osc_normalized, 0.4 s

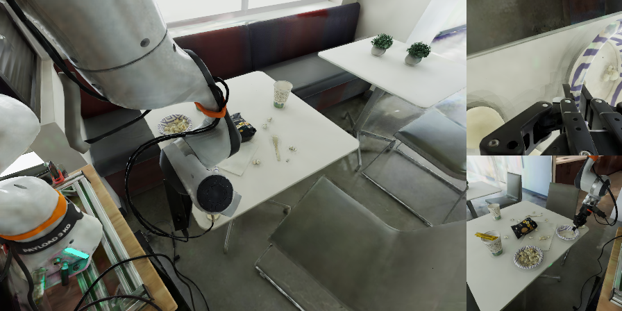R 358 -79 30, 21 53 -82, 31 76 57, 12. Camera 176 -430 646, 44 49 -75, 75 -67 1

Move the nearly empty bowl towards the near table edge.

[-0.002, 0.000, 0.000, 0.000, 0.000, 0.000, 1.00]
